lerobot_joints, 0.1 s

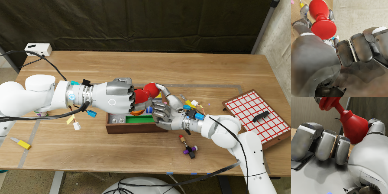R joints -63 -30 -1 -116 137 -43 -42, 493 -35 290, 47 67 57, 10 -69 72, 52, tips -69 -134 229, -67 -200 230, -31 -147 129, -10 -149 125, 9 -156 118. L joints 38 49 9 -128 96 -55 32, 434 12 338, 74 -45 -50, -27 -88 39, 74, tips -60 123 220, -61 210 220, -20 149 122, 1 151 118, 20 157 110. Camera 26 -13 889, 59 0 -80, -1 -100 0
{"right_j1.pos": -63.2, "right_j2.pos": -30.3, "right_j3.pos": -0.8, "right_j4.pos": -116.4, "right_j5.pos": 137.4, "right_j6.pos": -42.8, "right_j7.pos": -41.7, "right_grip.pos": 54, "right_thumb_x.pos": -69.2, "right_thumb_y.pos": -133.8, "right_thumb_z.pos": 229.0, "right_index_x.pos": -66.8, "right_index_y.pos": -200.1, "right_index_z.pos": 229.8, "right_middle_x.pos": -30.9, "right_middle_y.pos": -146.8, "right_middle_z.pos": 129.4, "right_ring_x.pos": -10.0, "right_ring_y.pos": -148.7, "right_ring_z.pos": 125.4, "right_little_x.pos": 9.2, "right_little_y.pos": -155.6, "right_little_z.pos": 117.6, "left_j1.pos": 37.7, "left_j2.pos": 48.6, "left_j3.pos": 9.1, "left_j4.pos": -128.2, "left_j5.pos": 96.3, "left_j6.pos": -54.6, "left_j7.pos": 32.4, "left_grip.pos": 77, "left_thumb_x.pos": -60.4, "left_thumb_y.pos": 122.9, "left_thumb_z.pos": 219.8, "left_index_x.pos": -60.7, "left_index_y.pos": 210.2, "left_index_z.pos": 220.4, "left_middle_x.pos": -19.9, "left_middle_y.pos": 149.5, "left_middle_z.pos": 121.9, "left_ring_x.pos": 0.9, "left_ring_y.pos": 151.3, "left_ring_z.pos": 118.1, "left_little_x.pos": 20.3, "left_little_y.pos": 156.8, "left_little_z.pos": 109.6}

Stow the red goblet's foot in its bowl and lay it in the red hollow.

{"right_j1.pos": -63.2, "right_j2.pos": -30.3, "right_j3.pos": -0.8, "right_j4.pos": -116.4, "right_j5.pos": 137.4, "right_j6.pos": -42.8, "right_j7.pos": -41.7, "right_grip.pos": 6, "right_thumb_x.pos": -69.2, "right_thumb_y.pos": -133.8, "right_thumb_z.pos": 229.0, "right_index_x.pos": -67.1, "right_index_y.pos": -200.8, "right_index_z.pos": 229.8, "right_middle_x.pos": -30.8, "right_middle_y.pos": -146.7, "right_middle_z.pos": 129.5, "right_ring_x.pos": -10.0, "right_ring_y.pos": -148.7, "right_ring_z.pos": 125.4, "right_little_x.pos": 9.2, "right_little_y.pos": -155.7, "right_little_z.pos": 117.5, "left_j1.pos": 36.9, "left_j2.pos": 47.8, "left_j3.pos": 10.7, "left_j4.pos": -127.1, "left_j5.pos": 97.6, "left_j6.pos": -54.2, "left_j7.pos": 32.9, "left_grip.pos": 80, "left_thumb_x.pos": -60.3, "left_thumb_y.pos": 123.1, "left_thumb_z.pos": 219.8, "left_index_x.pos": -60.5, "left_index_y.pos": 209.9, "left_index_z.pos": 220.4, "left_middle_x.pos": -20.0, "left_middle_y.pos": 149.5, "left_middle_z.pos": 121.8, "left_ring_x.pos": 0.9, "left_ring_y.pos": 151.3, "left_ring_z.pos": 118.1, "left_little_x.pos": 20.3, "left_little_y.pos": 156.8, "left_little_z.pos": 109.6}
